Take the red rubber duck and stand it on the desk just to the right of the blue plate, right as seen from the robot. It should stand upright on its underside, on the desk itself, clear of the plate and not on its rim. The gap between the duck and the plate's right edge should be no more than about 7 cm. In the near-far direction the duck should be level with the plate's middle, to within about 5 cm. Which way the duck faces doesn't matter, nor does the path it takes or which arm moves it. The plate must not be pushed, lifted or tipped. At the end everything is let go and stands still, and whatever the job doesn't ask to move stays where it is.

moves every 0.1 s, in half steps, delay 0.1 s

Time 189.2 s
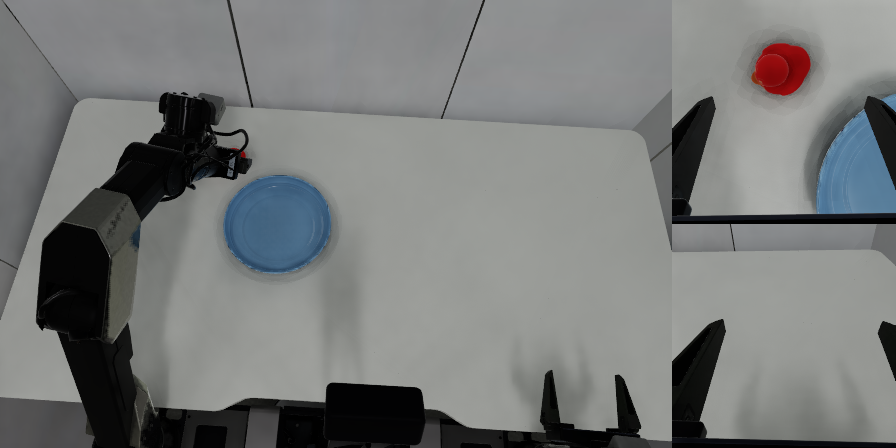C567 R591678270507499600600502493098 L451690367513581557597501476097

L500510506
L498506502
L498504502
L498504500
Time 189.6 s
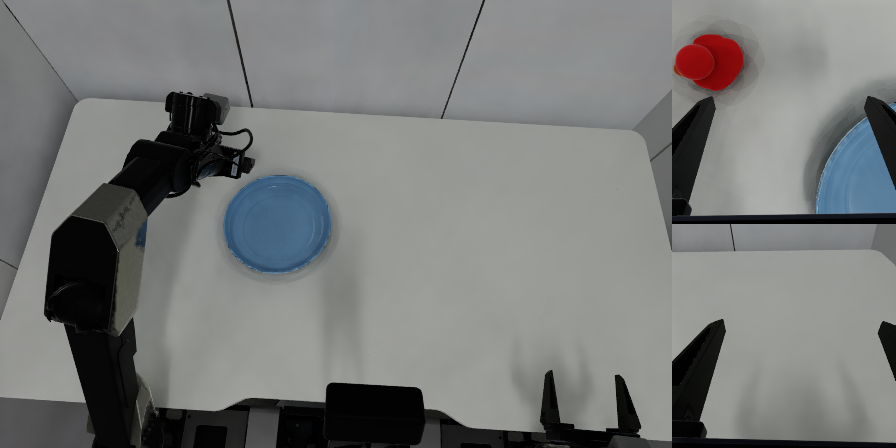C567 R591678270507499600600502493098 L452691368513581557597501476097

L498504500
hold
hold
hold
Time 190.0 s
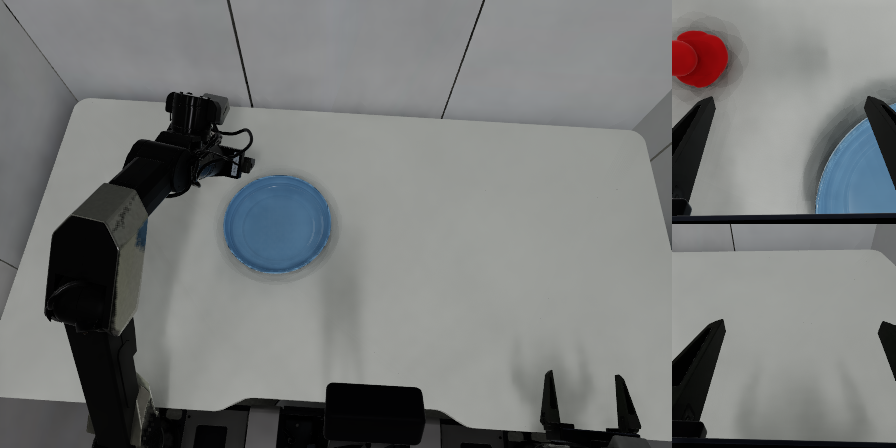C567 R591678270507499600600502493098 L452691368513581557597501477097

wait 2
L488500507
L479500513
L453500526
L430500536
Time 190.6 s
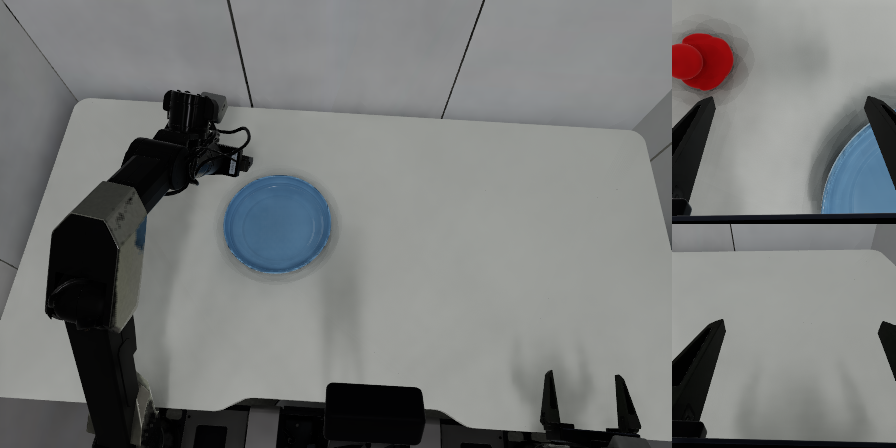C567 R591678270507499600600502493098 L450691369513581556597501476097

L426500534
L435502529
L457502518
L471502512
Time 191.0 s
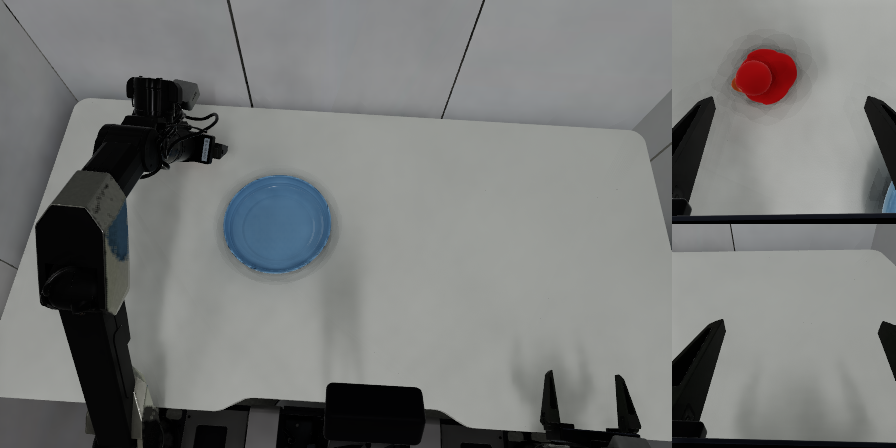C567 R591678270507499600600502493098 L438691375513581557597501477097

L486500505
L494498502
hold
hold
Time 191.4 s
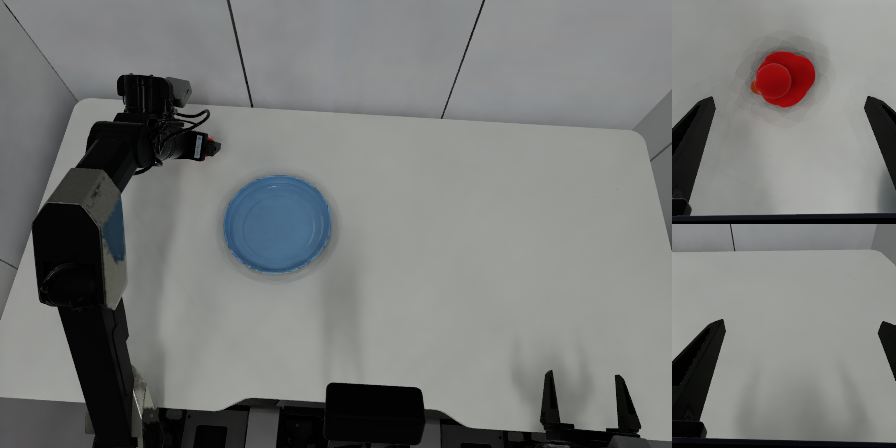C567 R591678270507499600600502493098 L435692376512582556597501478097

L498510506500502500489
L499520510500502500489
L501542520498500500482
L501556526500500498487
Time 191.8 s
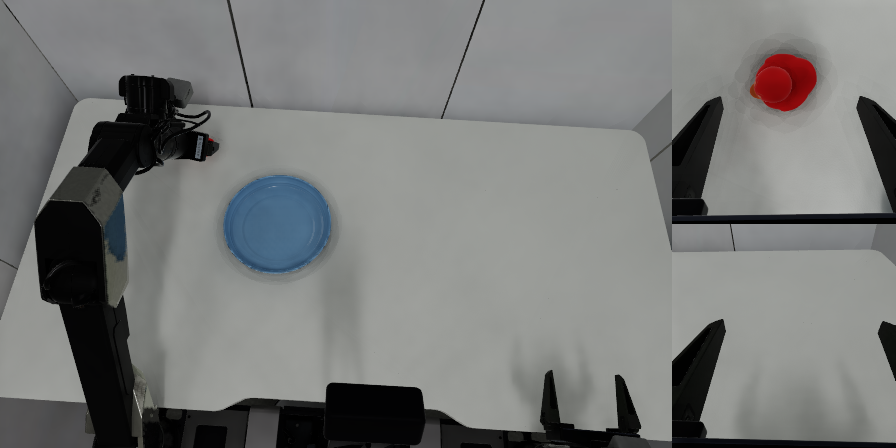C567 R591678270507499600600502493098 L435694377513582556597501477085

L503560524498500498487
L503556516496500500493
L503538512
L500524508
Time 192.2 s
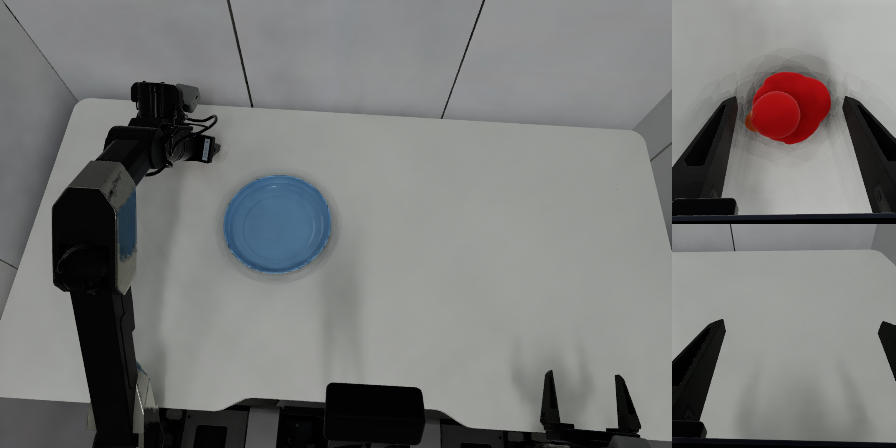C567 R591678270507499600600502493098 L436703382513582556597500477069

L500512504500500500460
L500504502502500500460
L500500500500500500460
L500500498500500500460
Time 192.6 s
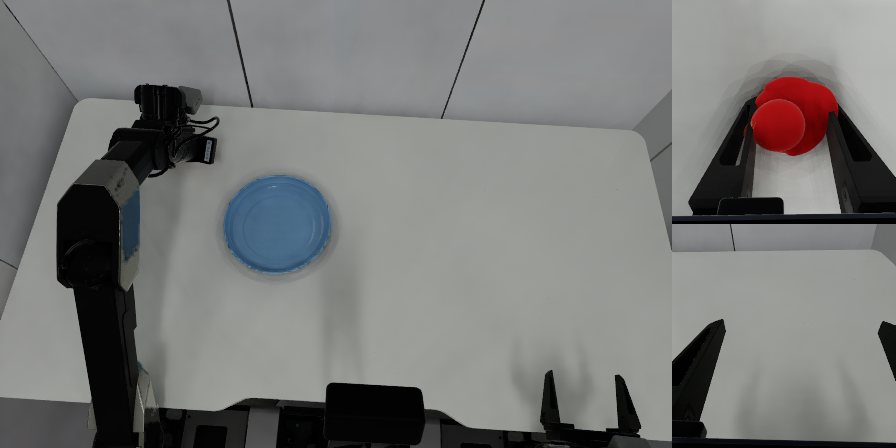C567 R591678270507499600600502493098 L436705383513582556597500477042

L500500498500500500460
L500500500500500500460
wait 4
L504486498
L508472496500502500490
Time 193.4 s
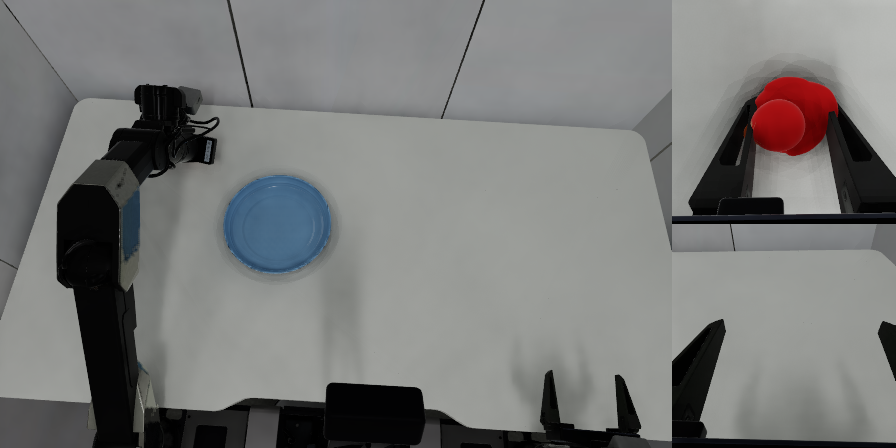C567 R591678270507499600600502493098 L436705383513582556597500477042

L533448482500510500490
L561428471502516500490
L598428453504526500490
L619436442506532498490
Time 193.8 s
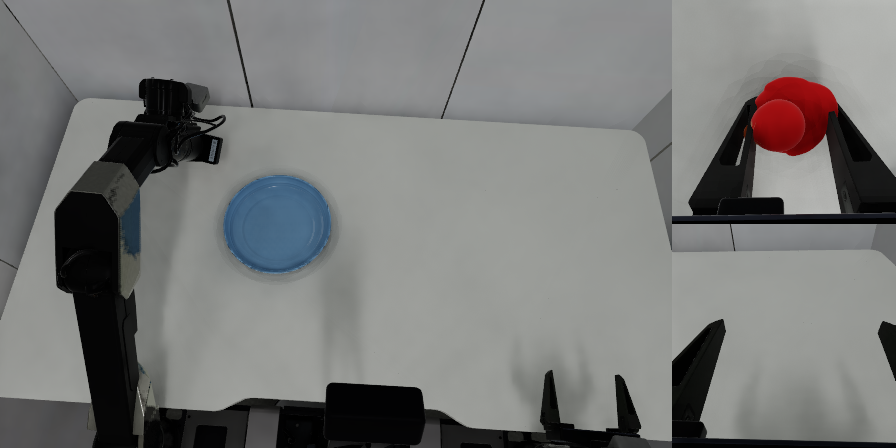C567 R591678270507499600600502493098 L443698378516583554596500470042

L630456429502534498490
L630470425502534500490
L630480425502536500490
L630486425500536500490
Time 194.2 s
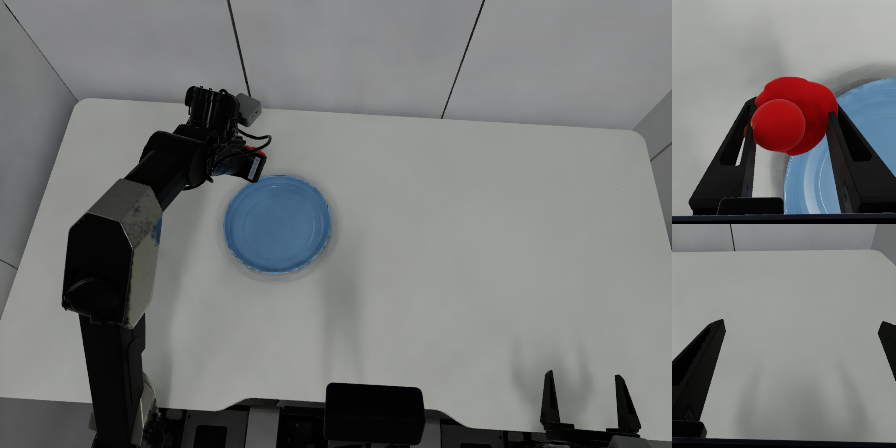C567 R591678270507499600600502493098 L467690365529582549587500450042

L630492427500534500490
L630498425502536500490
L630508423500536500490
L628514425500534500490
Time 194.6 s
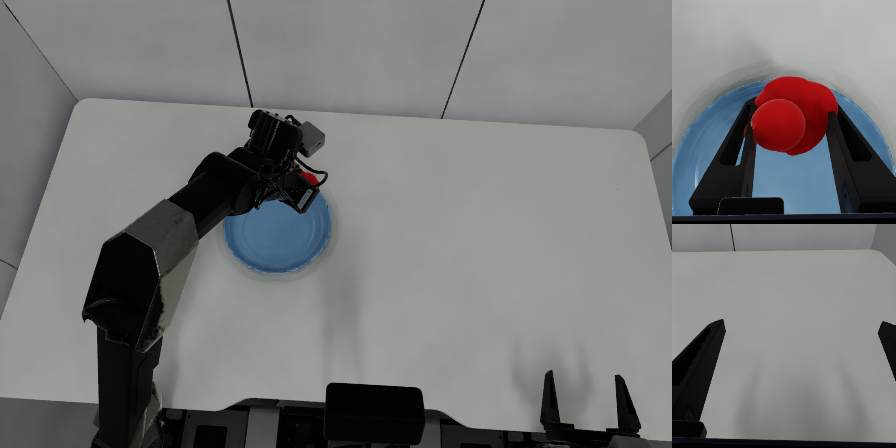C567 R591678270507499600600502493098 L492689350540582541572500431042

L613522436500530500490
L597528447500526500490
L564526467500516500490
L539524482502510500490
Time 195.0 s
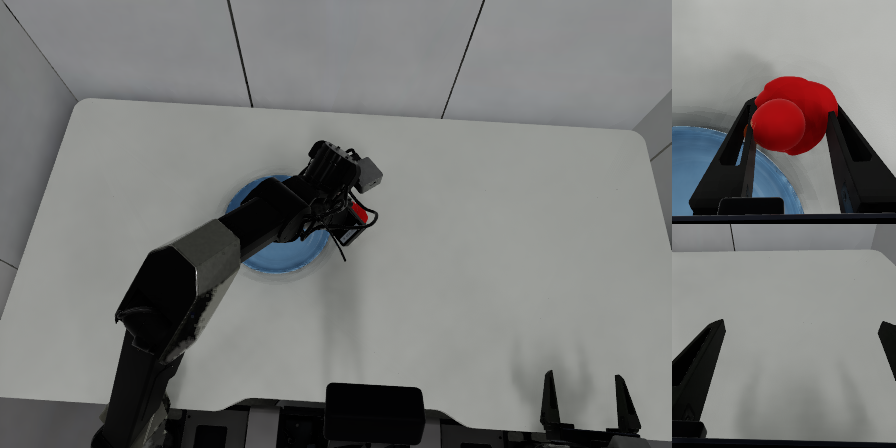C567 R591678270507499600600502493098 L512694338546582533558500419042

L518512493
L506506498
hold
hold
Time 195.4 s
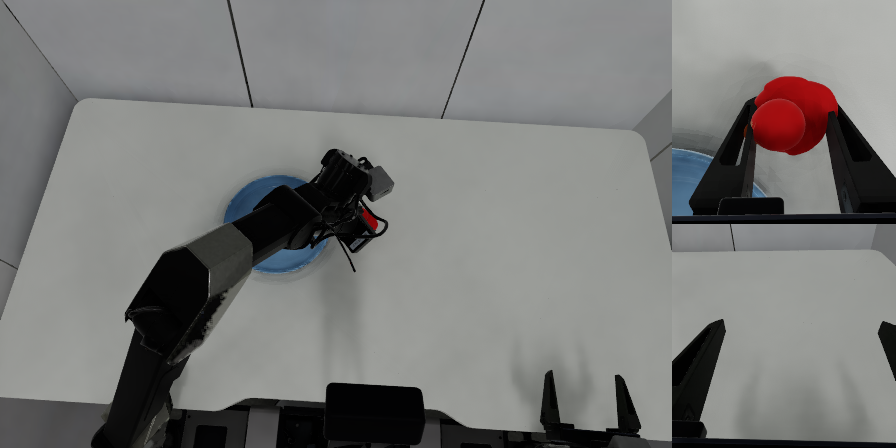C567 R591678270507499600600502493098 L516696337548582532556500417042

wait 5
L500514500
L500530500
L496544498
L496550498
L496538498
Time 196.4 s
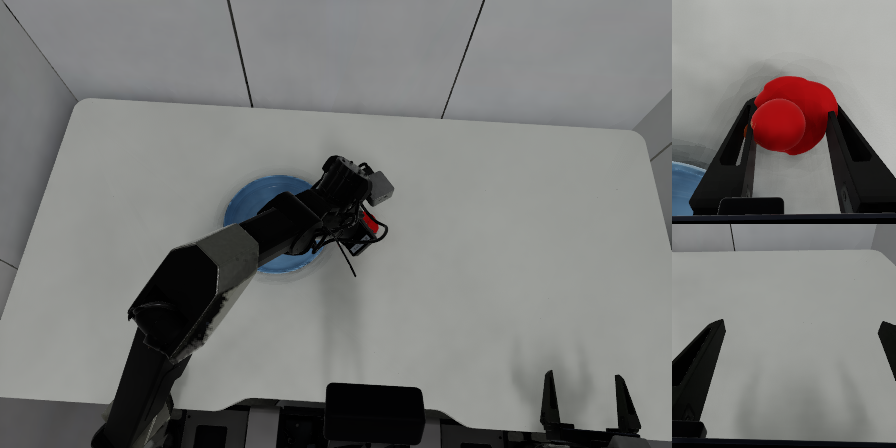C567 R591678270507499600600502493098 L516701337548581533555501417042

L496526498
L498512498
L498504500
hold
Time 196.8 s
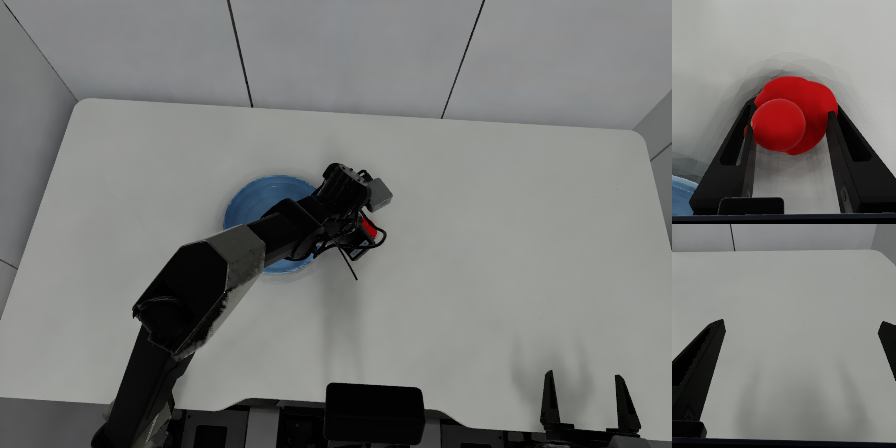C567 R591678270507499600600502493098 L516705337548582532555500417042

hold
L498500500498500500527
L498500500498500500527
L498502500500500500523
L500500500500500500505
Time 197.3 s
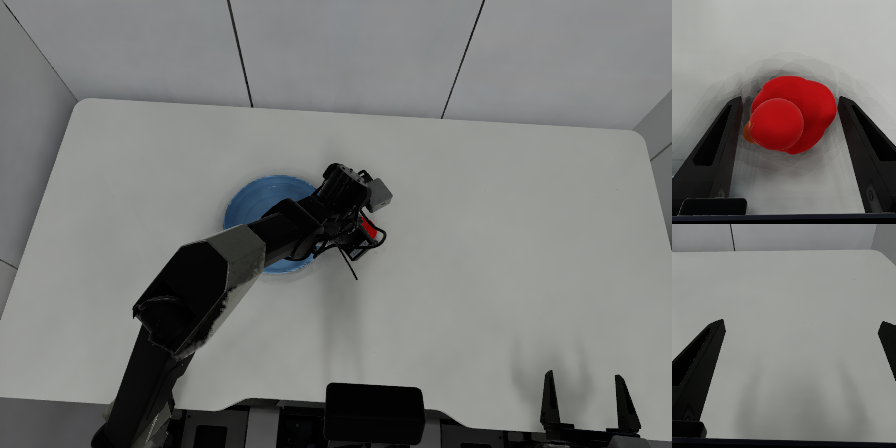C567 R591678270507499600600502493098 L516705337548582532555500417065

hold
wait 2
L498490498
L496478496
L487448491500500500510
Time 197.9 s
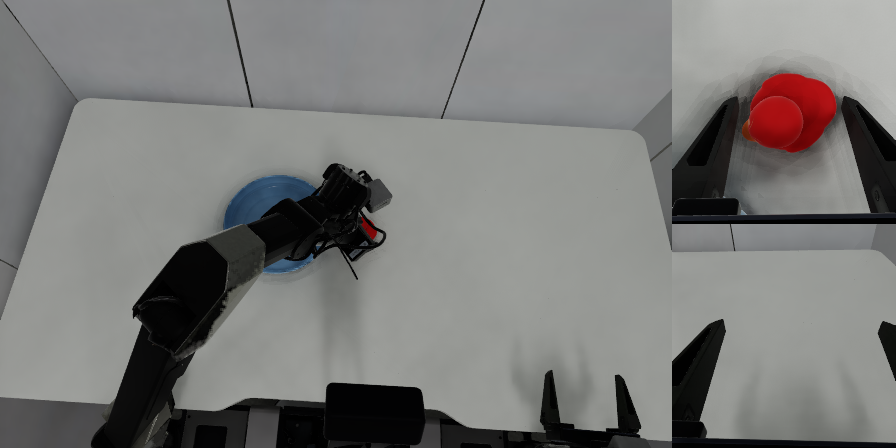C567 R591678270507499600600502493098 L515705336547582532555500417068

L479422487502500498510
L471410481504500496525
L463412478504500496520
L469436482502500498511
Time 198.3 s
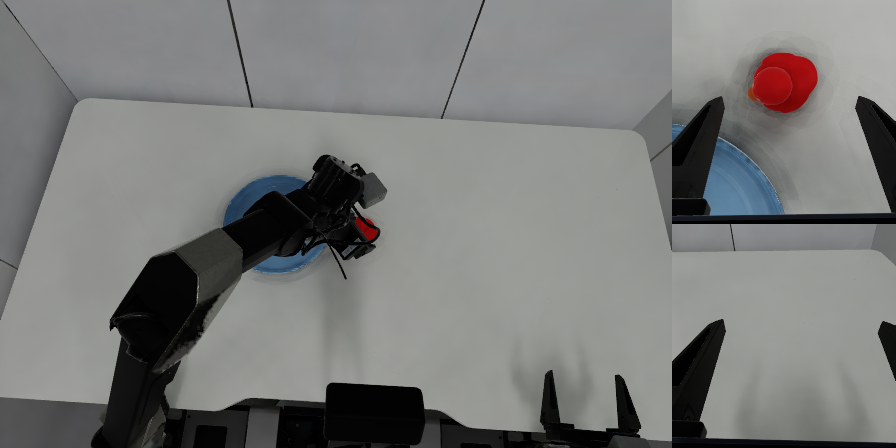C567 R591678270507499600600502493098 L511693333547583531555500416091

L479454489
L490478495
L494490500
L498496500
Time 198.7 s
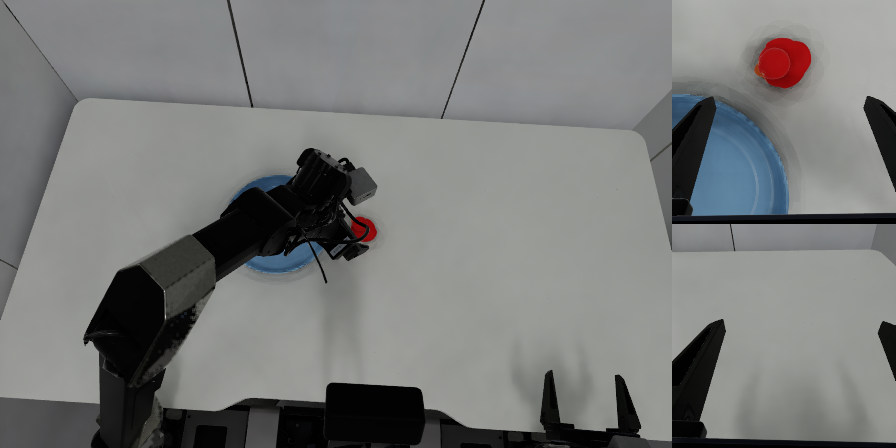C567 R591678270507499600600502493098 L508686331548582531555500416097

hold
hold
hold
hold
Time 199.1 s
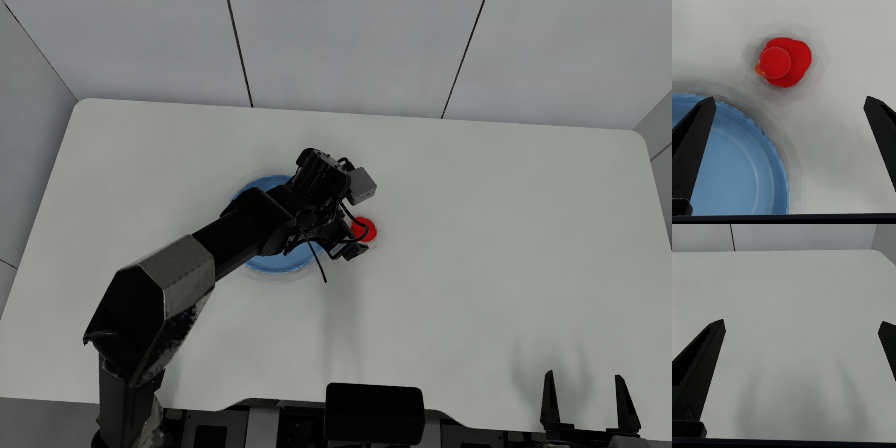C567 R591678270507499600600502493098 L507686331548582531555500416097

hold
hold
hold
hold
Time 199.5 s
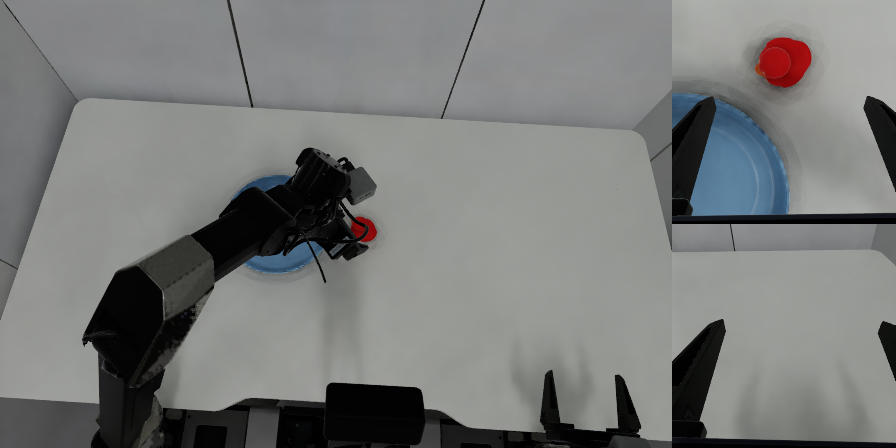C567 R591678270507499600600502493098 L507686331548582531555500416097

hold
hold
hold
hold
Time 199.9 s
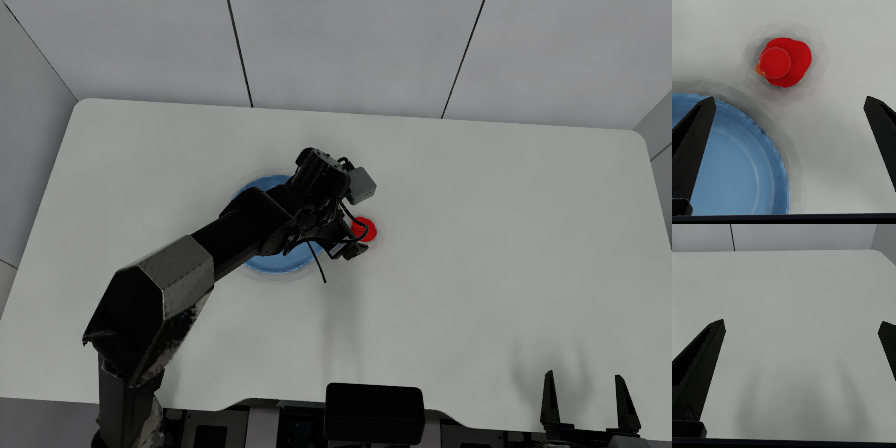C567 R591678270507499600600502493098 L507686331548582531555500416097

done
